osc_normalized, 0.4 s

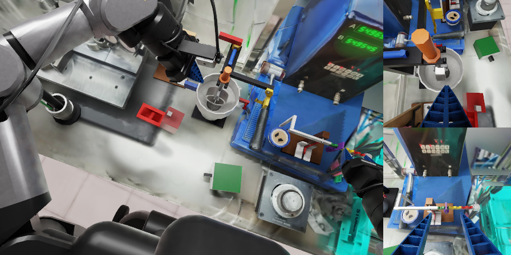R 386 -332 296, 70 0 -71, 1 -100 0, 49. L 464 88 251, -1 -62 -79, -100 4 -2, 0. Camera 159 44 882, 26 3 -96, 33 -94 6

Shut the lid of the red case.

[0.000, 0.000, 0.000, 0.000, 0.000, 0.000, 0.01, -0.052, 0.052, -0.124, 0.085, -0.010, -0.009, 1.00]
